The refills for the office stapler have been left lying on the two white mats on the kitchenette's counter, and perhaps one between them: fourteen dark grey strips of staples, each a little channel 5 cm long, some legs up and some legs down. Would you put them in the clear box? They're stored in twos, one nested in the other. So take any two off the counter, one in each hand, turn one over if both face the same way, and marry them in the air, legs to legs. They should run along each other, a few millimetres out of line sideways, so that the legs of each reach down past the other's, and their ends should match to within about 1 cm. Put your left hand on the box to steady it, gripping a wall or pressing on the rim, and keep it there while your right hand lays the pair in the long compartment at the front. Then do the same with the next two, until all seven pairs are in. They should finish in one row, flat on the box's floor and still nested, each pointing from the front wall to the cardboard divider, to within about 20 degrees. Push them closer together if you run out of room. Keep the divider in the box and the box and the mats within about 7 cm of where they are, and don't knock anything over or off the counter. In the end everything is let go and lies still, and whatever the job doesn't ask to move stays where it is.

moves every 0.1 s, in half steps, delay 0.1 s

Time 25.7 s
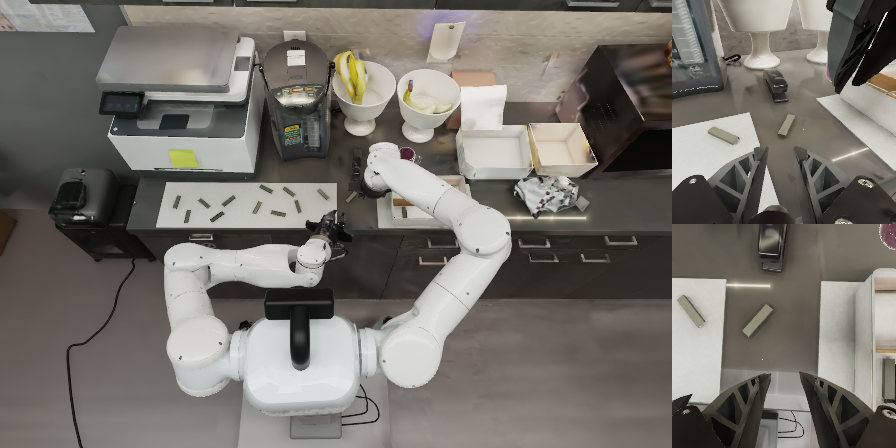C561 R530770425493596526599505508021e584686349 L506776414532540586594499466020e410738347

R474506500 L448492507
R462508501500496500500 L442492504500500502500
R452508500500492498500 L420494509
R474504502 L452492506
R472504500e489516512 L450494507500498502500
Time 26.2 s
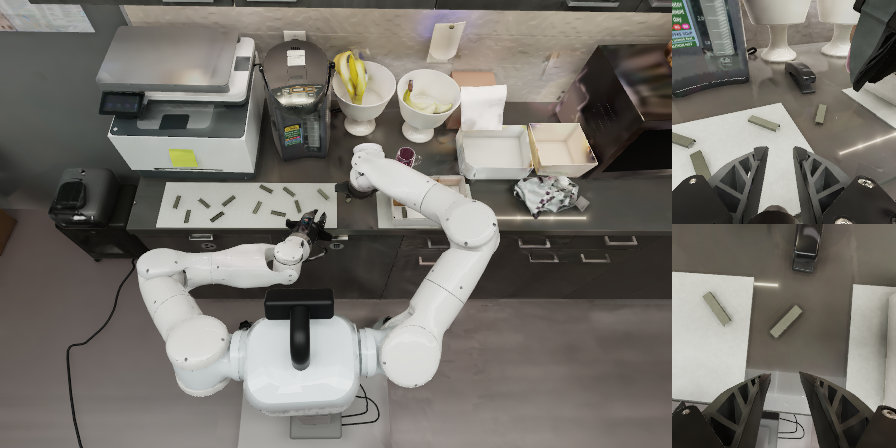C561 R522771425492596525599505512021e578686353 L493777415530542586594500467020e399734342

R462508501500496498500e482520517 L442494504498500500500
R447510497500492500500 L422494508498498502500
R450510501500492498500 L420494507498500502500
R448510501500492498500 L420494507498500502500
R456510500500494498500 L433494509
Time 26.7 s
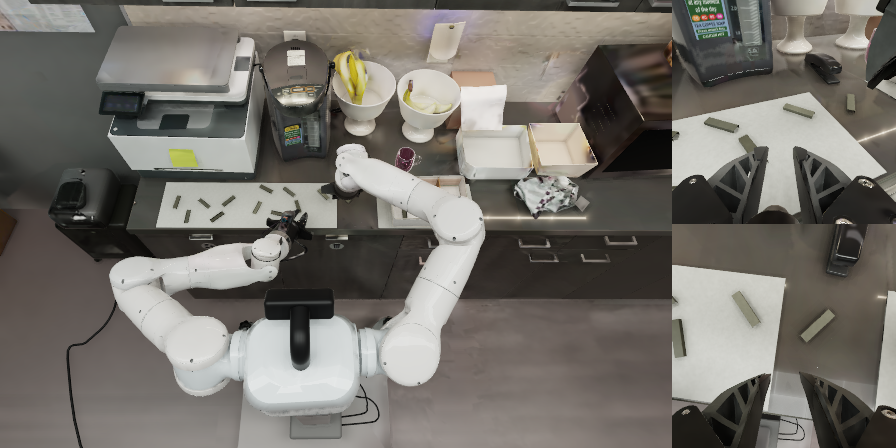C561 R511773425493597525598503517021e572689357 L478777415531545584594499466020e388728333

R452510500500492498500 L436494507498498502500
R441512500502492498500e464526521 L432494505496500503500
R460508499e480526515 L450492507
R459510497500494500500 L453492508501498504500
R452508502500494498500 L450492505
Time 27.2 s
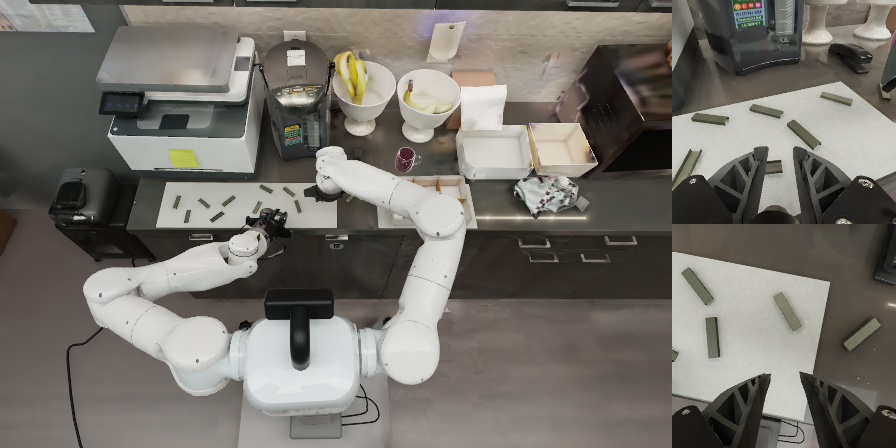C561 R499775425492597525597502523021e564692361 L463778416530549582594499467020e380723324

R443510500500492498500 L438492506498498502500
R450510503500494500500 L440494506
R456510502500494500500e469528512 L449492509500500502500
R460510501500494498500e471530510 L451494509
R462512501 L457494510501498504500
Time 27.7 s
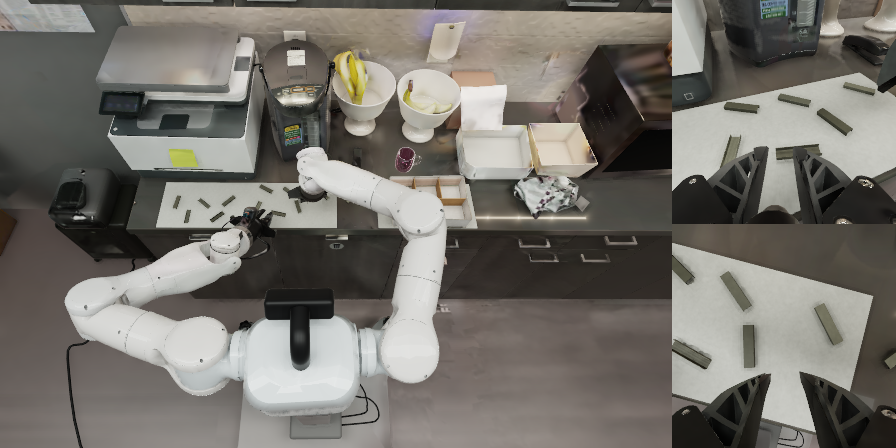C561 R485778425492597524595500530021e553696364 L450779416530552580594498466020e375719316

R466512503502498500500 L461496509
R475512505 L469496508
R475512505500498500500 L469498508
R481516511 L475506509
R487518512 L481512511
